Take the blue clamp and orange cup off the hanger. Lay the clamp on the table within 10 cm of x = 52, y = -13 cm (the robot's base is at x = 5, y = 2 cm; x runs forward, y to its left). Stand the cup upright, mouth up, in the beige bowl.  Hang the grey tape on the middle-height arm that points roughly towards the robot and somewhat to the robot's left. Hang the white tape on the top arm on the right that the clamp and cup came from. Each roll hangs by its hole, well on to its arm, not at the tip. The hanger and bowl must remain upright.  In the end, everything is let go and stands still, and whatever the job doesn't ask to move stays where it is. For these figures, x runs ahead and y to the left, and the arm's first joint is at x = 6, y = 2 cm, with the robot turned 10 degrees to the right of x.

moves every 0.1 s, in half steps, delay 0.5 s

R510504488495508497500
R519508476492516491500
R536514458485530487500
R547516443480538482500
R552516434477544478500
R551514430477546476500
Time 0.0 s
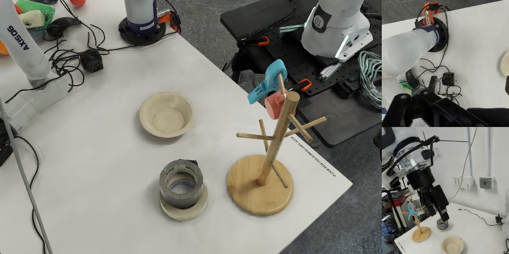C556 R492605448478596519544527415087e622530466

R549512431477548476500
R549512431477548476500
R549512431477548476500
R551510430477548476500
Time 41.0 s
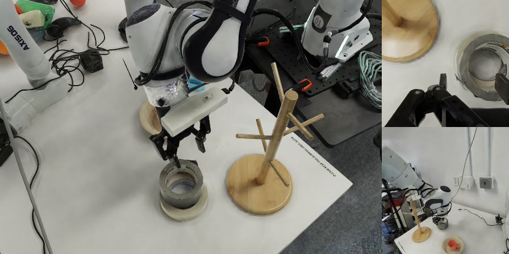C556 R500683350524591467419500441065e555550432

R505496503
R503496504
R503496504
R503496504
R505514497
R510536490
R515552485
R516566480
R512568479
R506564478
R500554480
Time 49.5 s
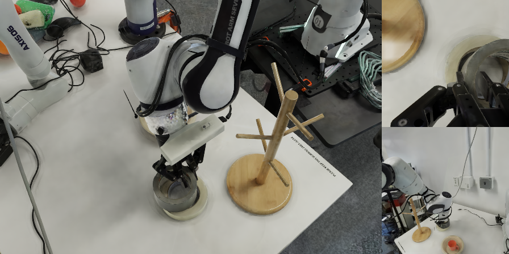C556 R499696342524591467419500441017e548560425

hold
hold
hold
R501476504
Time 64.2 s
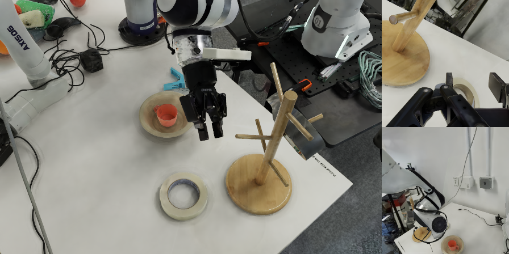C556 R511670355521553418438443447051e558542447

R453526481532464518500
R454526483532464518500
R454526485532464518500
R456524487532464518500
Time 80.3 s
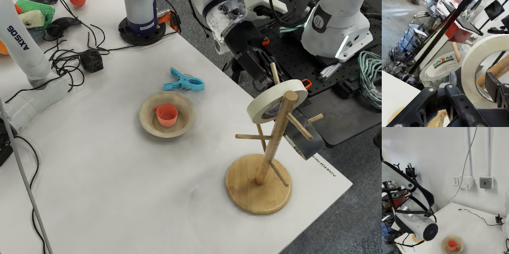C556 R546642367549523416440438449042e581531450

R491480526
R492482520
R493482518
R493484518
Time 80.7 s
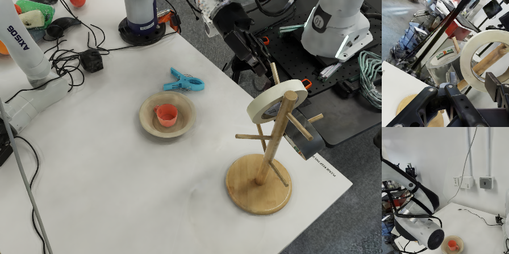C556 R540639378548523415440438450042e581531453

R491484518
R491484518
R493482516
R493484514
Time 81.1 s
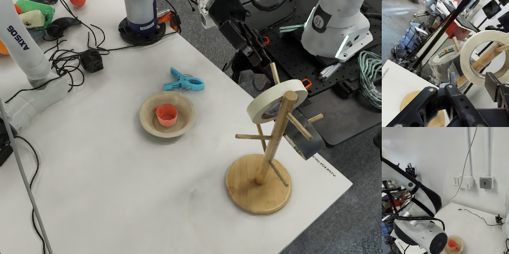C556 R538638384548523415440438449042e581531455

R496484509
R497486505
R498486500
R500488500
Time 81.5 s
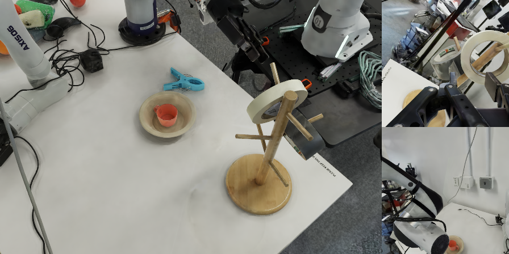C556 R537637387548523415440438449042e581531455

R500488498
R500488498
R498490500
R498494500
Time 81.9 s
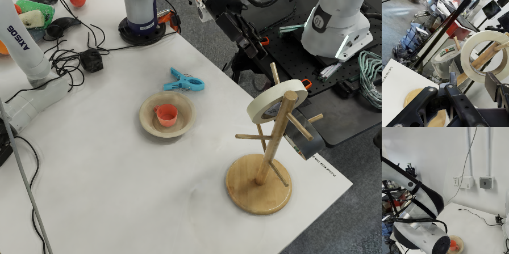C556 R537637388548523415440438449042e581531456

hold
hold
hold
hold
hold
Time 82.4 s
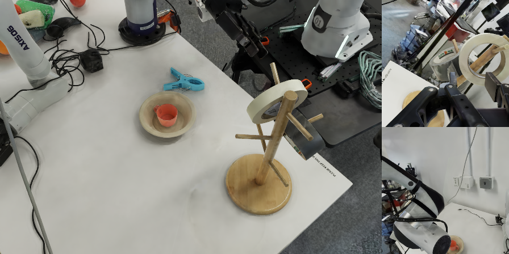C556 R537636388549521415440438450042e581531456

hold
hold
hold
hold
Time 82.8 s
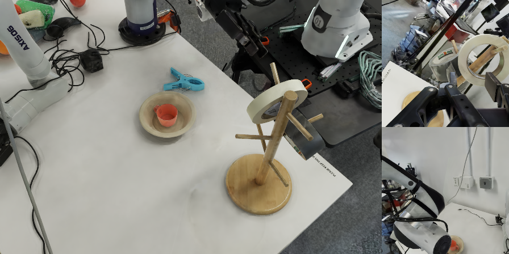C556 R537635388549521415440438450042e581531456

hold
hold
hold
hold
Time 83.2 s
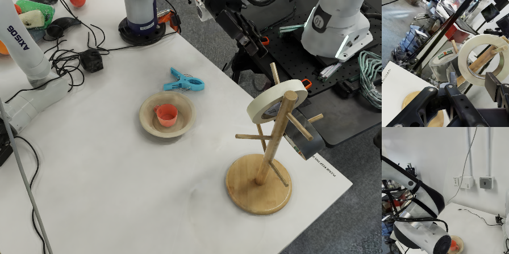C556 R537635388549521415440438450042e581531456

hold
hold
hold
hold
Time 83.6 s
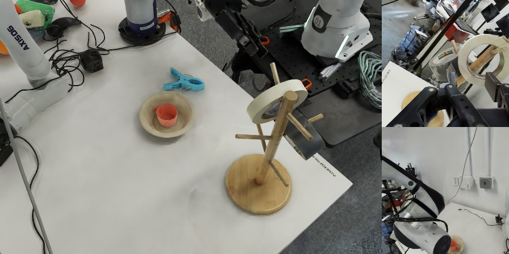C556 R537635388549521415440438450042e581531456

done
